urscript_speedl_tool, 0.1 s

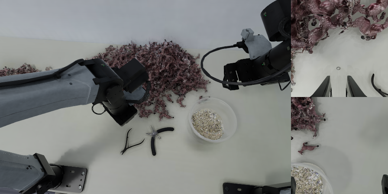R 260 410 225, -2 98 20, 99 -1 14, 97. L -100 514 160, 0 100 0, 67 0 -74, 19. Camera 548, -4 91 40, 100 5 0

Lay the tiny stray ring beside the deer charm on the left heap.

speedl(in_tool([0.000, 0.000, 0.000, 0.00, 0.00, 0.00]), a=5) # right
rq_move(1) # right
speedl(in_tool([0.004, 0.003, 0.031, 0.00, 0.00, 0.00]), a=5) # left
rq_move(209) # left
